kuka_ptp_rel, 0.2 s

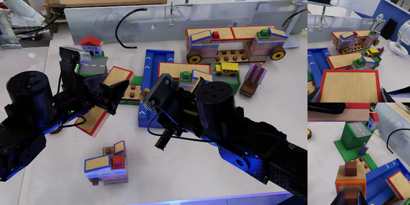R joints 40 77 54 -1 -2 -25, 329 -22 222, 66 62 -43, 75 -56 34, 13. L joints -26 72 49 13 19 -17, 358 72 264, 69 -69 -20, -60 -71 38, 63. Camera -2 0 710, 56 -2 -83, -2 -100 1

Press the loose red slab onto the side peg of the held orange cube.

R: GRIP(0.0)
L: PTP_REL {A1 -5.10, A2 -0.53, A3 -2.44, A4 4.16, A5 -1.59, A6 -1.52}
L: GRIP(22.5)
